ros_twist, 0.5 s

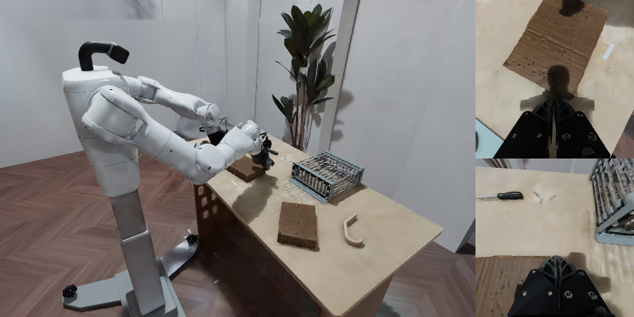R 608 -79 37, 53 10 -84, 17 -98 -1, 0. L 479 116 32, 19 -27 -94, -80 -60 1, 0. Camera -51 -930 688, 44 75 -49, 86 -51 0

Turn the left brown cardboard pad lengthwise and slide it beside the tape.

right_twist: {linear: {x: 0.037, y: 0.099, z: -0.009}, angular: {x: 0.04, y: -0.14, z: 0.57}}
right_gripper: {position: 0.000}
left_twist: {linear: {x: -0.071, y: -0.032, z: -0.006}, angular: {x: -0.05, y: -0.05, z: -0.05}}
left_gripper: {position: 0.000}
